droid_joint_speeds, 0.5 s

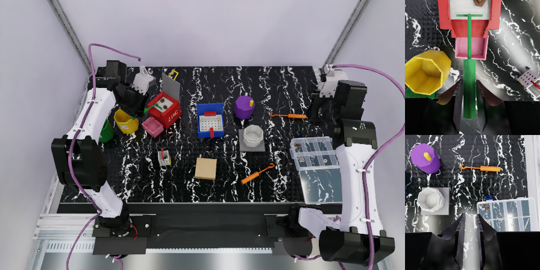R joints -7 62 73 -47 -6 -3, 296 -327 288, 81 0 -58, 1 -100 0, 11. L joints -2 98 89 -55 17 32, 386 259 164, 41 -32 -86, -61 -79 0, 16. Camera -176 11 952, 51 1 -86, 0 -100 -1

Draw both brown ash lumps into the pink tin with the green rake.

[0.00, 0.00, 0.00, 0.00, 0.00, 0.00, 0.88, 0.00, -0.01, 0.00, -0.01, 0.01, 0.01, 1.00]
